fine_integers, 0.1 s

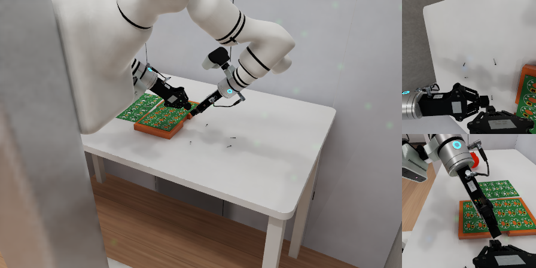R 337 -104 73, 0 71 -71, 100 0 -1, 4. L 339 -82 86, 42 -64 -64, 0 71 -71, 1. Camera -561 -571 642, 75 37 -54, 44 -90 0
33686,-10365,7257,-17635,-17555,-7233,389,33910,-8188,8570,-2237,25223,-10472,104

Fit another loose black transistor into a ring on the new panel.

33766,-10572,7314,-18173,-17224,-7100,1660,34078,-7125,8693,-2059,25490,-9652,0
